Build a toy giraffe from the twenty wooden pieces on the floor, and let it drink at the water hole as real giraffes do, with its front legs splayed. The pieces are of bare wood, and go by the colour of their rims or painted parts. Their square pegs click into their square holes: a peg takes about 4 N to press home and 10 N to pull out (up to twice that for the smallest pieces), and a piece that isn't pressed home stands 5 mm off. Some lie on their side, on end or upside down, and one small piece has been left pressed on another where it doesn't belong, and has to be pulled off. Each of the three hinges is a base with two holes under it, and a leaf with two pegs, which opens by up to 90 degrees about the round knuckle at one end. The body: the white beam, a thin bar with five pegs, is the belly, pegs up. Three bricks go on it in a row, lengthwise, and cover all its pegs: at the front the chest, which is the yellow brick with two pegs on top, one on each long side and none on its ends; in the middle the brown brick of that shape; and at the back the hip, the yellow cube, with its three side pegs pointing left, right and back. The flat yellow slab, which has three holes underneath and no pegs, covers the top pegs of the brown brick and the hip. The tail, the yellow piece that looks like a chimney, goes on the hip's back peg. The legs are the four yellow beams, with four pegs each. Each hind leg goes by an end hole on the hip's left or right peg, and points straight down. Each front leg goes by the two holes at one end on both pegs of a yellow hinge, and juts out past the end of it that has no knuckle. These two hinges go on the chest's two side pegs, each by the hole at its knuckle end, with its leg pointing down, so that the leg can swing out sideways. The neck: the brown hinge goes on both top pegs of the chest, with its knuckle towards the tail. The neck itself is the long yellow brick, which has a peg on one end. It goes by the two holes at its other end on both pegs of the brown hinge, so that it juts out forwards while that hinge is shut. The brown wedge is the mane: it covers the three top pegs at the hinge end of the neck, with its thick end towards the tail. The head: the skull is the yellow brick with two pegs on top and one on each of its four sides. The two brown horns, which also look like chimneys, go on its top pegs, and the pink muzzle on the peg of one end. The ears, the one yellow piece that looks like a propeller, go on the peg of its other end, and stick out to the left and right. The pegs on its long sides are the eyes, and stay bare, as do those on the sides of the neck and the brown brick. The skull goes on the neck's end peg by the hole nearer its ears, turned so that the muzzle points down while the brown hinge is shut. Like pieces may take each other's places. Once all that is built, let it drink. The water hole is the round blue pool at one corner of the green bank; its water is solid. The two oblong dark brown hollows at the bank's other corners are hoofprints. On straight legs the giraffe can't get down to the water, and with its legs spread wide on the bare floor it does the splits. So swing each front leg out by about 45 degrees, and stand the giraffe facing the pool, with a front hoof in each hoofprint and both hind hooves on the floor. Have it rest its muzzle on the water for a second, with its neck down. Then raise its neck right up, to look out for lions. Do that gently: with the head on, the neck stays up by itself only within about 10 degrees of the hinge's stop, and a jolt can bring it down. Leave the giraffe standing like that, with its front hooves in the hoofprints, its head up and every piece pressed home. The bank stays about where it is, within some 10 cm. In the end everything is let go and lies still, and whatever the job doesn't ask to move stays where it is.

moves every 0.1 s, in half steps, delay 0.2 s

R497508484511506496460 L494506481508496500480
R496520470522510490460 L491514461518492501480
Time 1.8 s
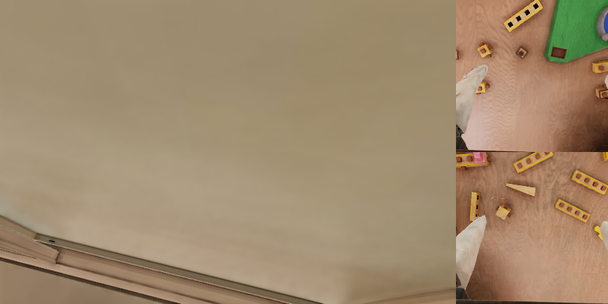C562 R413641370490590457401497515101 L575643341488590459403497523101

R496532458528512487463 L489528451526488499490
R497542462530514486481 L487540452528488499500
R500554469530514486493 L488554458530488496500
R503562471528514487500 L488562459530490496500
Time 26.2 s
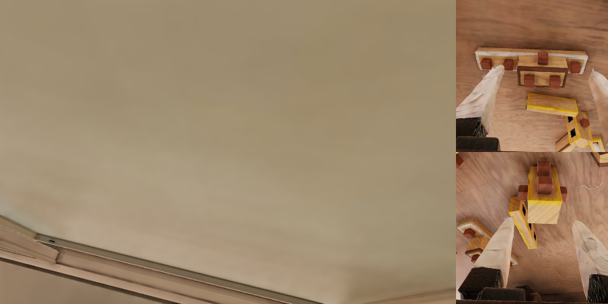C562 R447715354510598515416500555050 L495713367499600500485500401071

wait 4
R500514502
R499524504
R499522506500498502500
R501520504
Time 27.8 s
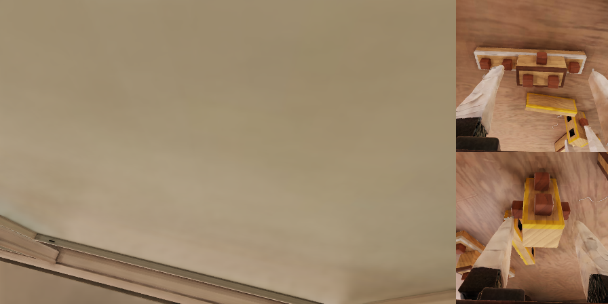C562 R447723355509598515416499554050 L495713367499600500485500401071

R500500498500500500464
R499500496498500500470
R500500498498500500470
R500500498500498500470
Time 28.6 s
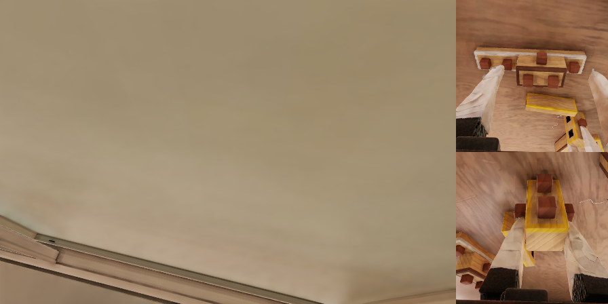C562 R447724355509598516416499554031 L495713367499600500485500401071

R502490500 L496490480507502503478
R504480501 L494480458514502508478
R505468507 L487464419521502514488
R506460509 L480450394528504519500
R508458509499496494490 L474442373528502521500
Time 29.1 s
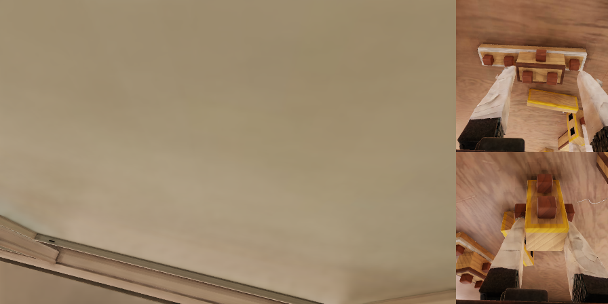C562 R447722355509598516415499553031 L495711365495599510481509402050

R509458506499494492490 L471438367526500521500
R516466501495482483490 L475454391522498518500
R526474495489468472490 L480472414517498515500
R529480492484464468490 L488500458509500506500
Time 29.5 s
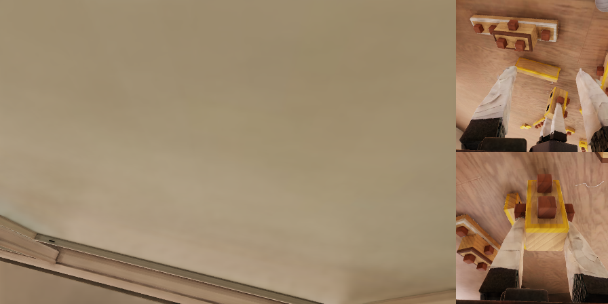C562 R448716356512598515413503550031 L491701346483593532474527407049

R531482492484462468490 L492518489
R529484494482460467490 L496516509
R529484494480460467490 L498508513
R530484496476462470490 L499502506
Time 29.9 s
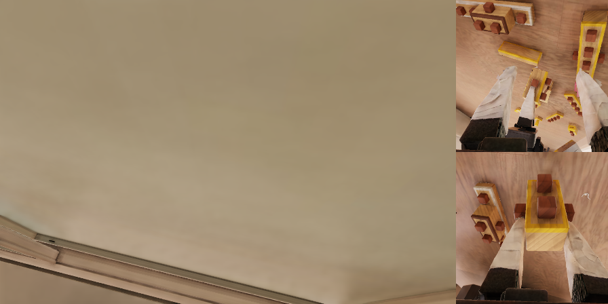C562 R455712354532594509407529521031 L489701337478591536474530408049

R531484494474464468490
R531486494472466469490
R531490494470466471490
R532494498468466471490
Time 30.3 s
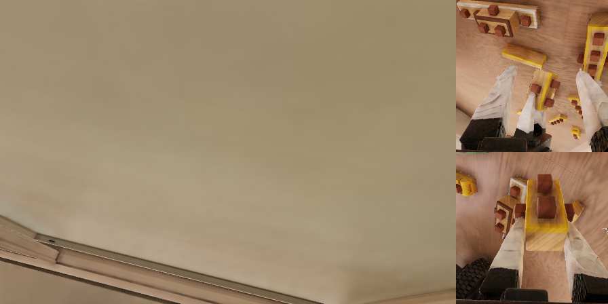C562 R462709350551586502415551487031 L489701338479590537473531409049

R532498498468468471490
R532502496467470474490
R533502492463472474490
R533502492458474473490
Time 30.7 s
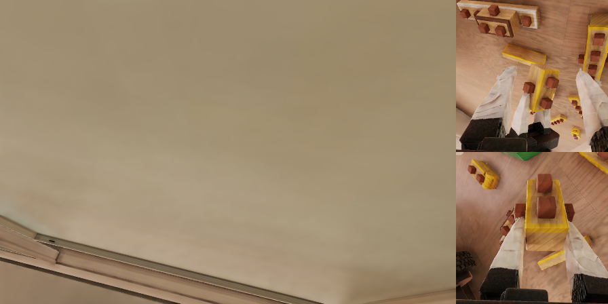C562 R469707348568573497434559453031 L489701338479590537473531409049

R533502494458476473490
R534504496459478475490
R534504496457478476490
R528504497464484482490
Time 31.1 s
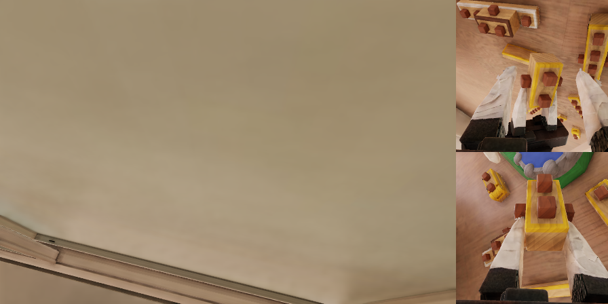C562 R475706345582557490457549425031 L489701338479590537473531409049

R520504500475490486490
R513500504488494492490
R507502503
hold
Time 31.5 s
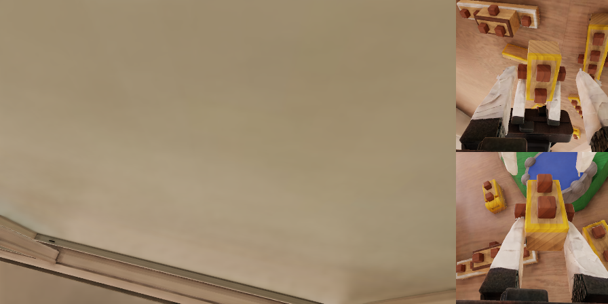C562 R480706344589544487470534411031 L489701338479590537473531409049

hold
R501498506
R501498506
R501498506
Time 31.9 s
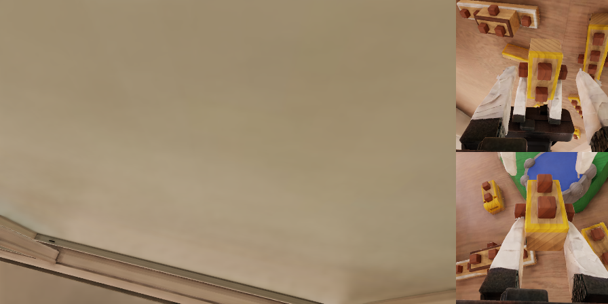C562 R480707343589544487470533410031 L489701338479590537473531409049

R500500502
L501512506
L502522510500502498500
L499528514
L499528514
L498524511
L499516506
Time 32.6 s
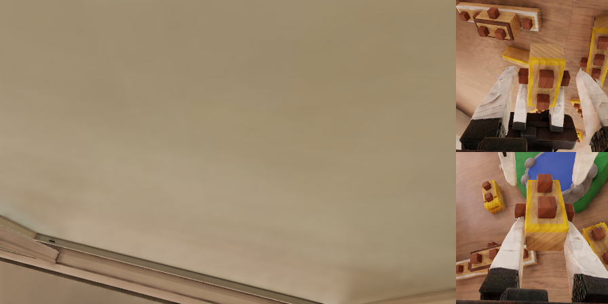C562 R480707343589544487470533410031 L488704340479590538472532409049

L499512504
L497512505
L497514505
L497516505
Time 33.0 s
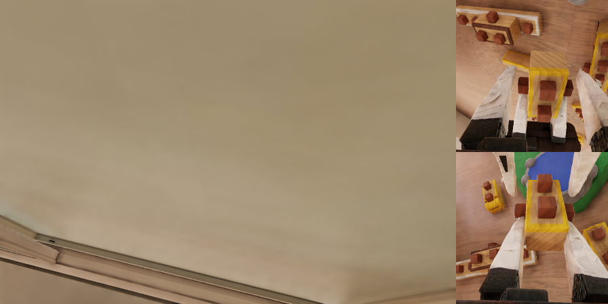C562 R480707344589544487471533410031 L488707341480590538472532409049

L499516504
L499510504500500500460
L500506502500500500460
L500504500498498500466
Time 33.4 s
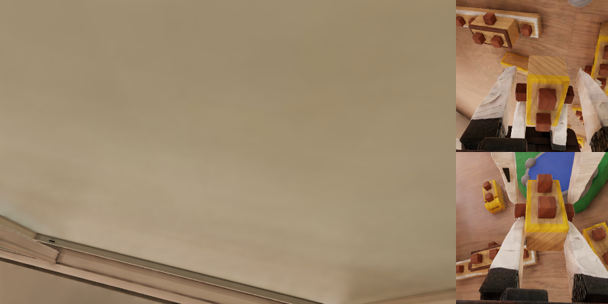C562 R480707344589544487471533410031 L488709342480590538472532409042

L500502500498498500469
L499502496498498500469
L500502498500500500469
hold
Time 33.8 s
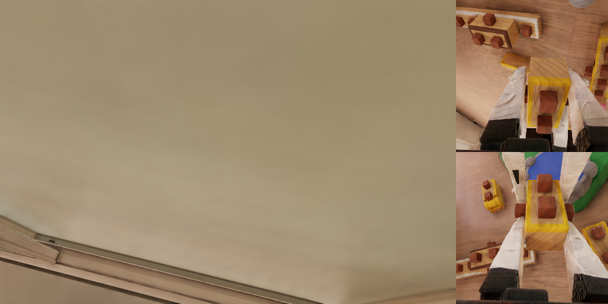C562 R480707344589544487471533410031 L487709342480590538472531409031

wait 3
R500500500500500500520
R500500500500500500520 L500500500
R486492501500500500516
R470486504 L498498502
R447478508
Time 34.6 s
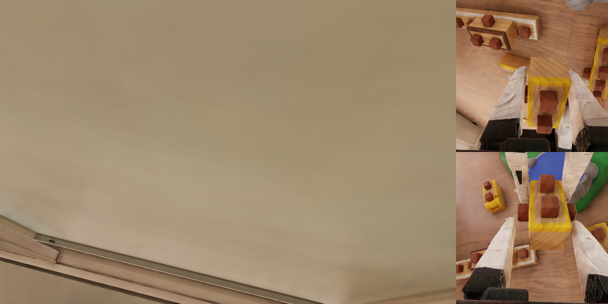C562 R480706344589543487471533410048 L488710342480591537472531409031

R428472506499500504500
R409484501495500519500 L499498516494512503490
R398496497492498532500 L498496531489522506490
R389504493489496541500 L497496551483538509490
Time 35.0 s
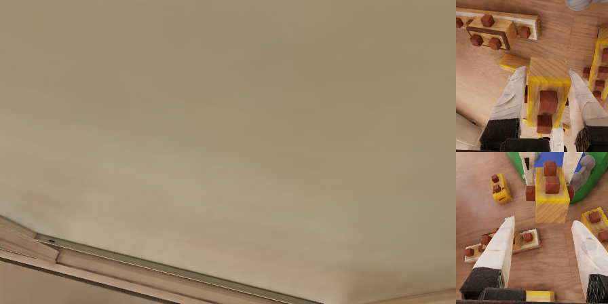C562 R470703346589544488472533410049 L488710341480591537471530409031

R384510491487496547500 L498498564479550510490
R384512489487494549500 L501500569479554508490
R385512493490492547500 L501500571479554506490
R384512489490490547500 L503502571481554506490
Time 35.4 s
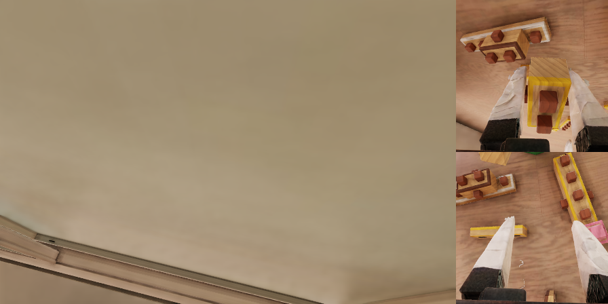C562 R449705346574566487468517407049 L487710349483594529445515418031

R382514490491490549500 L502504573480554504490
R382512490491490549500 L504510573482556501490
R382512490493490548500 L502516575482556501490
R382512492495488548500 L504522573484556499490
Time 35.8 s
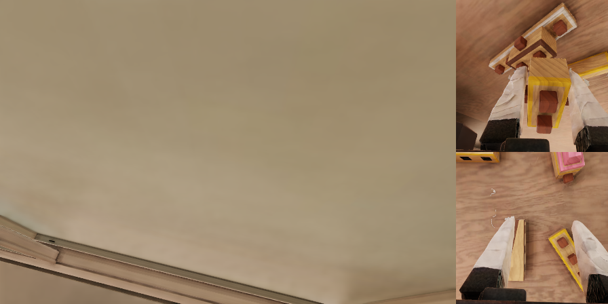C562 R426708345550586487472501404049 L487710361490598518417502444031

R382514490495486548500 L504524575483556497490
R382514492499486549500 L504524575485556497490
R383516494501488549500 L502524575485556495490
R385516493501486547500 L503530558487546494490
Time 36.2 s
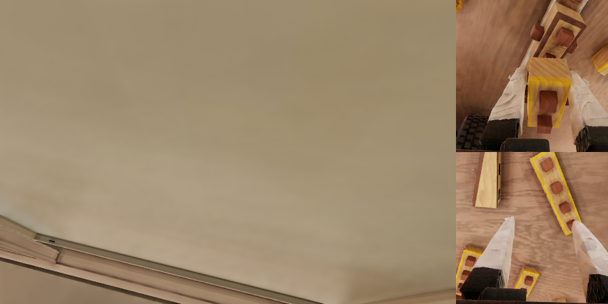C562 R404711345521597488483491402049 L488714373496600508402497482031

R383514494503486546500 L505538546491536496490
R384516498505486546500 L504538522495518497490
R383516496507486546500 L501534506
R384516498509488545500 L500520498
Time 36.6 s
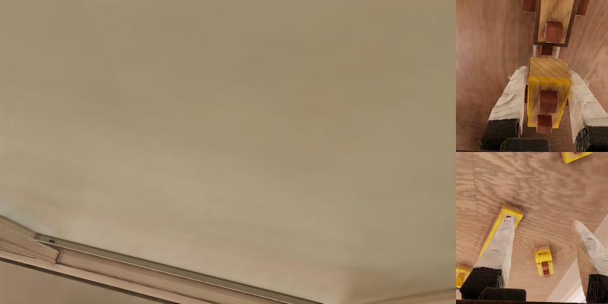C562 R381713343489599489497489401049 L488719382500600501401499513031

R384516498509488547500 L498508498
R400522501509490539500
R417530501508492531500
R451532499505494517500
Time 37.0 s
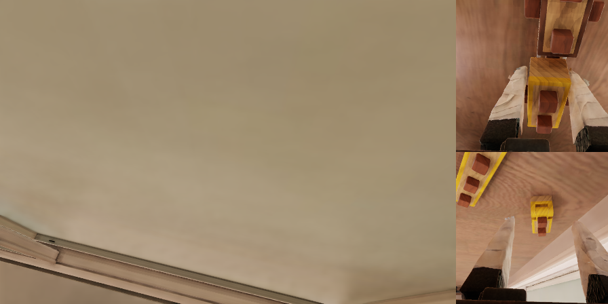C562 R359716342460591492510496401049 L489723382501600500401501513031

R480532500
R492520501
R494508501
hold
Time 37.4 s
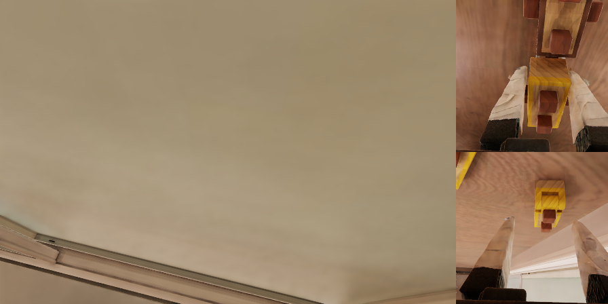C562 R350721342451587493513499401049 L488723382501600500401501513031

hold
hold
L497500494
L494502491502500502490
L494504489502498502490
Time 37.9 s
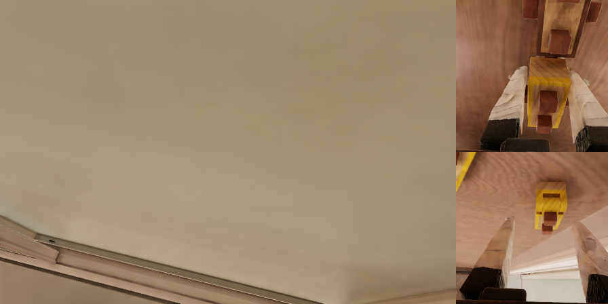C562 R350721342451587493513500401049 L488723382501600500401501513031

L498502490
L499504494
L502508498
L504510499
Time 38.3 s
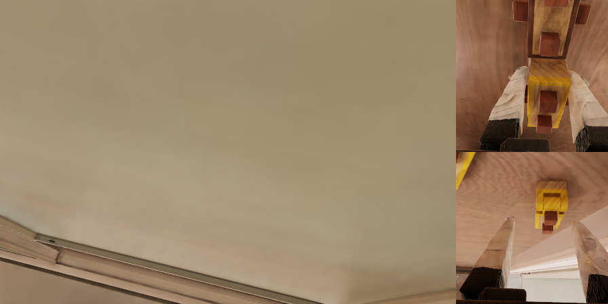C562 R350721342450587493513500401049 L486723381499600501401499513031

L506508499
L506506501
L504504499
L504502499
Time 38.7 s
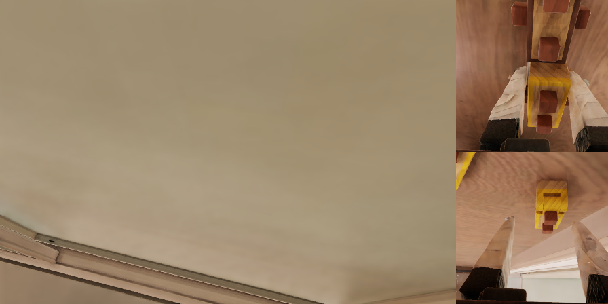C562 R350721342450587493513500401049 L486724381499600501401499513031

L504502499
L504502499
L502502498
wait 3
L502496498
L503494495
L501496496
L499500496
L500502498
L500504500
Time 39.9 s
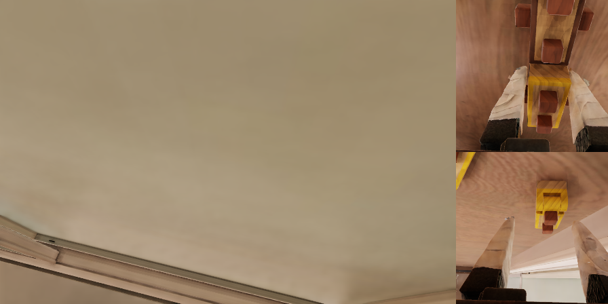C562 R350721342450587493513500401049 L487724381499600501401499513031

L500504502
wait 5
L500502498
L500502498500502500490
L500504498
hold
L500504500
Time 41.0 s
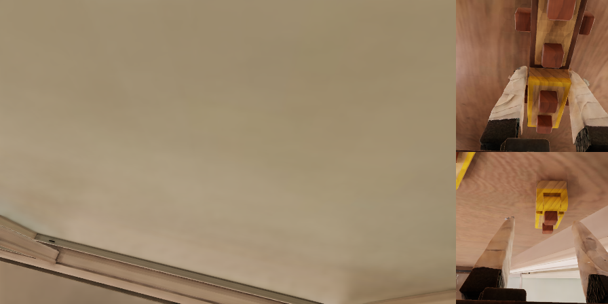C562 R350721342450587493513500401049 L487725380499600501401499513031

hold
L502504500
L500504500
L500504500
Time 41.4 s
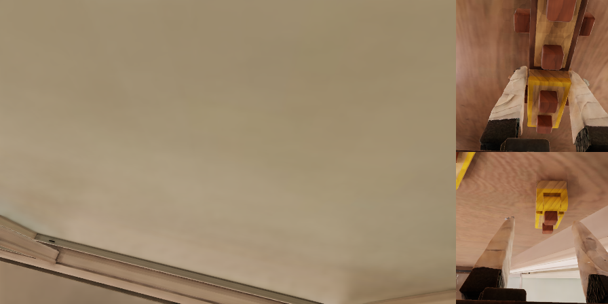C562 R350721342450587493513500401049 L487725380499600501401499513031

L500504500
L500506502
L500508500
L500506500
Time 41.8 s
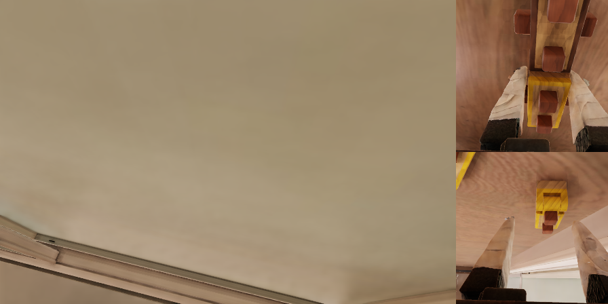C562 R350721342450587493513500401049 L487726380499600501401499514031

hold
hold
hold
L504506499
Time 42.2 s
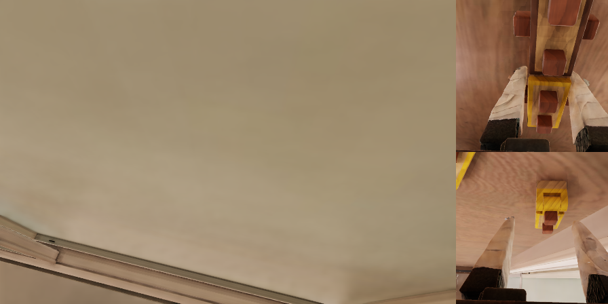C562 R350721342450587493513500401049 L487727380499600501401499514031

L506512499
L508516499500498498490
L508514499
L512518498
L514520497499498496490
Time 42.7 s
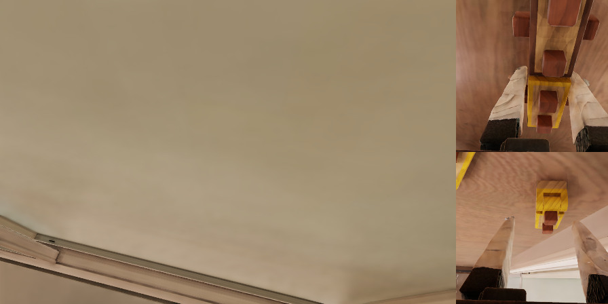C562 R350721342450587493513500401049 L487727380499600501401499514031

L516524497
L518522497
L516520497
L516520497
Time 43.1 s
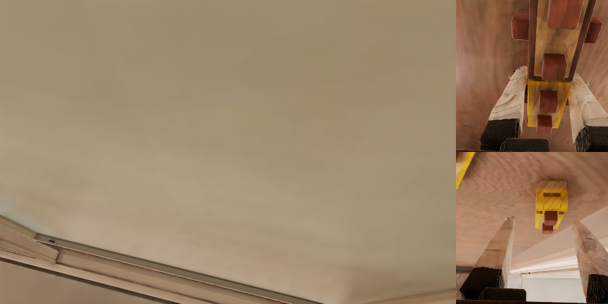C562 R350721342450587493513500401049 L487728380499600501401499514031

L516520499
L518520499
L518520497
L516518497
L516520499
L518520497
L518520497
L516518497
L516518499
L518520497
L518520497
L508510499502500498518
L500500500500500500518
L500488500500500500515
L496474501
L496462501
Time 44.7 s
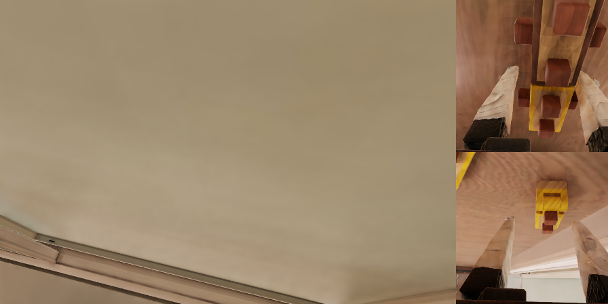C562 R350721342450587493513500401049 L487729380499600501401499514047

L497456496
L501454494500500500523
L503456493500502500523
L531464482500508498512
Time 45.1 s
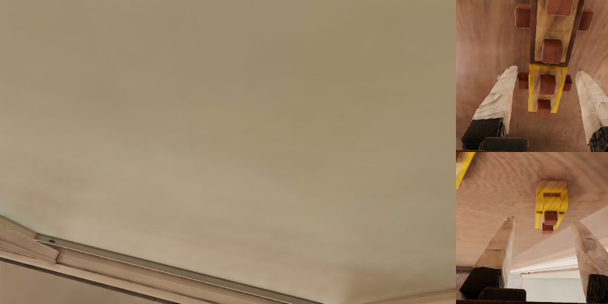C562 R350721342450587493513500401049 L487723381499600501401499514054

L558472473499512496500
L586476461500518492500
L601480452502522491500
L606482449502522491500
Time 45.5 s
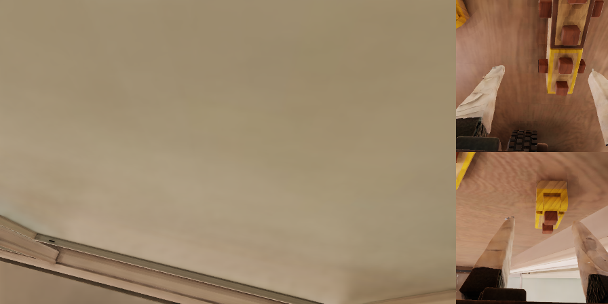C562 R350721342450587493513500401049 L494717379500600502402500522071

L607482451500522492500
L607488453503522493500
L610494455505522493500
L611500453502522491500
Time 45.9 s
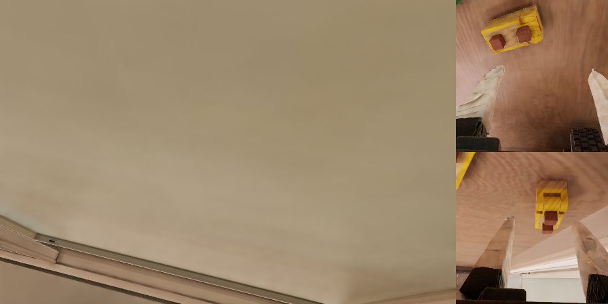C562 R350721342450587493513500401049 L514714371506600503408504539071

L610500455502522491500
L610498459504522491500
L612498458504522491500
L612498458504520491500
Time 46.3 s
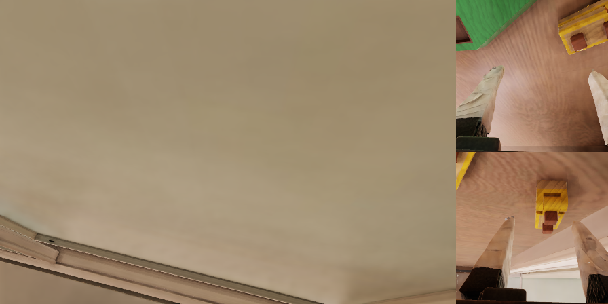C562 R350721342450587493513500401049 L534715363511599504417507556071

L612498458504520491500
L610498459504522491500
L610498459506522491500
L611498461506520489500
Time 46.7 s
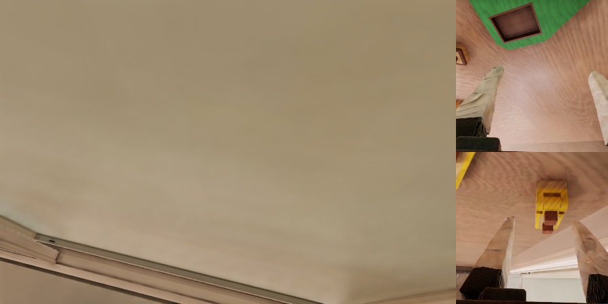C562 R350721342450587493513500401049 L555716355516599506429507570071

L612498458504520489500
L610498459504520491500
L612498458506520491500
L610498457506520491500
